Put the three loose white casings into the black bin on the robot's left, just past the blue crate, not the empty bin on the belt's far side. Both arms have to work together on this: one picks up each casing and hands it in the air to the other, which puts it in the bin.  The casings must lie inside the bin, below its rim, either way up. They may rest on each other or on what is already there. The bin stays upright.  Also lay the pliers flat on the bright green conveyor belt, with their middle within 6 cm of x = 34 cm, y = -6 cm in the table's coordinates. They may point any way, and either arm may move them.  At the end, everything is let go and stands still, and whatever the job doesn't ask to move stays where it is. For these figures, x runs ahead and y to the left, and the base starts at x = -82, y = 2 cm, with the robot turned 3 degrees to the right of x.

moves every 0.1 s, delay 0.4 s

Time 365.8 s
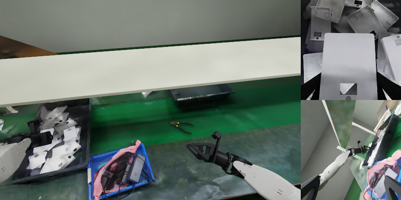C545 R541650328409483537500591542088e646624222 L353689360486580558597499525067e377614225 E500544

L500497502
L500497501
L500499500
L500499500
hold
hold
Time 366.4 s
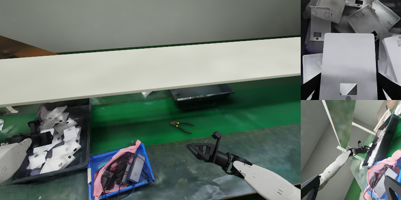C545 R541650328409483537500591542088e646624222 L353689360486579559597499525067e378615226 E500544

L499506501
L498513503500500501490
L500511503
L501509503
L500507504
L497507505501500501490
L498504503
L501504502
L501504501
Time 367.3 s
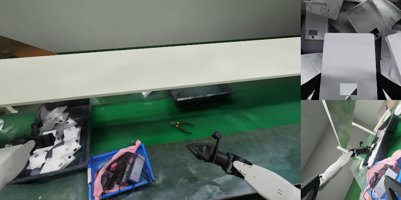C545 R541650328409483537500591542088e646624222 L353694361485579559597499525067e380617227 E500544

L499506501
L500504501
L501503501
L501502501
L500502501500500500524
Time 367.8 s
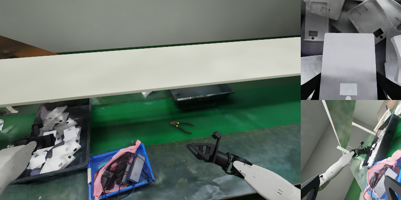C545 R541650328409483537500591542088e646624222 L352697362485579560597500525067e381618229 E500544

L500501501500500500524
L500499501500500500522
hold
hold
hold
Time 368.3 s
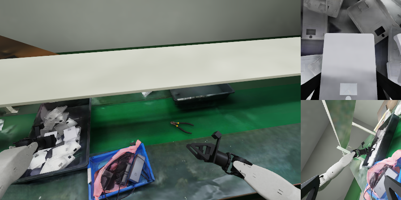C545 R541650328409483537500591542088e646624222 L352699362484579559597500525085e382619230 E500544

L500489500
L500479500
L503464487
L502453474
L505452463
L508452458e471462454
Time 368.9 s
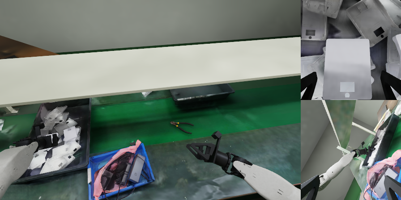C545 R541650328409483537500591542088e646624222 L353696363485579560597500524089e380617228 E500544

L508467468e480472466
L506480477e487481478
L504492486e493489489
L502501493
L501503496
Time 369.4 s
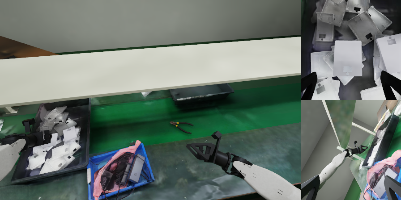C545 R541650328409483537500591542088e646624222 L354677354484578561597499526089e372609217 E500544

L501502497
L501502497
L501502497
L500502498
L500500499
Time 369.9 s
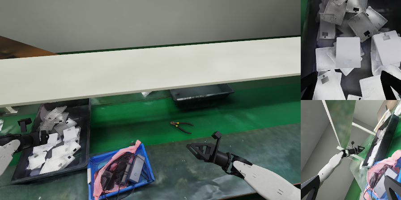C545 R541650328409483537500591542088e646624222 L355674352484578561597500525089e370605213 E500544

hold
hold
hold
hold
hold
hold
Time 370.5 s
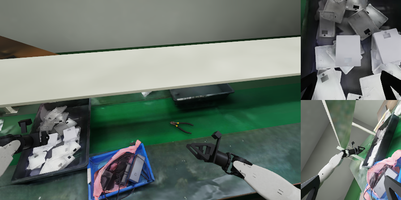C545 R541650328409483537500591542088e646624222 L355675351485578560597500525089e370606213 E500544

hold
hold
hold
hold
hold
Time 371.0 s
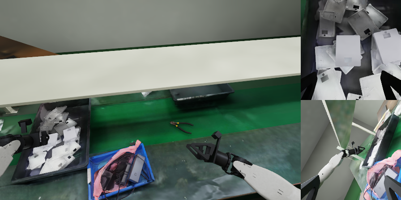C545 R541650328409483537500591542088e646624222 L355675351485578560597500525089e370606213 E500544

hold
hold
hold
hold
hold
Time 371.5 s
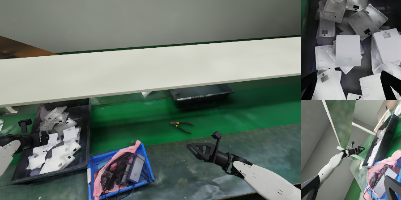C545 R541650328409483537500591542088e646624222 L355675351485578560597500525089e370606213 E500544

done
